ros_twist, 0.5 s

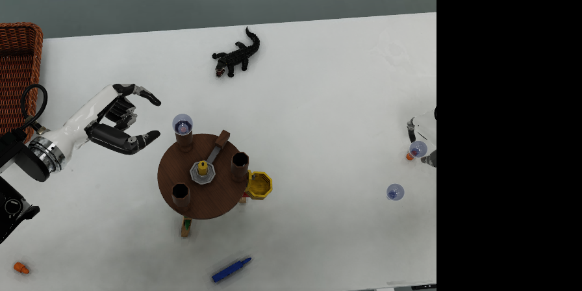R 417 -403 49, -11 37 -92, 96 29 0, 32, tips -66 114 169, -74 170 184, -68 118 134, -87 121 123, -107 124 112. L 424 78 256, -6 -99 -16, 100 -5 -8, 46, tips 29 109 189, 30 189 199, 38 127 148, 59 132 142, 80 136 135. Camera 102 10 931, 37 -3 -93, -9 -100 0

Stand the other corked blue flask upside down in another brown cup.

right_twist: {linear: {x: -0.003, y: 0.036, z: 0.087}, angular: {x: 0.06, y: -0.01, z: 0.03}}
right_gripper: {position: 0.000}
right_thumb: {thumb_x: 0.000, thumb_y: 0.000, thumb_z: 0.000}
right_index: {index_x: 0.000, index_y: -0.002, index_z: 0.000}
right_middle: {middle_x: 0.000, middle_y: 0.000, middle_z: 0.000}
right_ring: {ring_x: 0.000, ring_y: 0.000, ring_z: 0.000}
right_little: {little_x: 0.000, little_y: 0.000, little_z: 0.000}
left_twist: {linear: {x: 0.000, y: 0.000, z: 0.000}, angular: {x: 0.00, y: 0.00, z: 0.00}}
left_gripper: {position: 0.052}
left_thumb: {thumb_x: 0.000, thumb_y: 0.000, thumb_z: 0.000}
left_index: {index_x: 0.000, index_y: 0.000, index_z: 0.000}
left_middle: {middle_x: 0.000, middle_y: 0.000, middle_z: 0.000}
left_ring: {ring_x: 0.000, ring_y: 0.000, ring_z: 0.000}
left_little: {little_x: 0.000, little_y: 0.000, little_z: 0.000}
